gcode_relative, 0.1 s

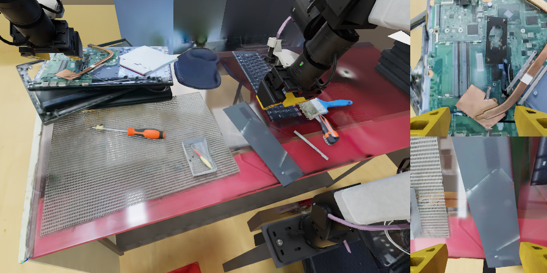R 263 -320 151, 16 10 -98, 10 -99 -8, 60. L 495 153 145, 46 -1 -89, -4 -100 -1, 54. Camera -21 -29 463, 55 -25 -79, -26 -96 13

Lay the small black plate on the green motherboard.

T1 G91 G1 X0.0 Y0.0 Z0.0 A0.0 B0.0 C0.0 S60.1
T2 G91 G1 X-4.2 Y0.7 Z3.9 A-0.2 B-0.2 C0.0 S60.1
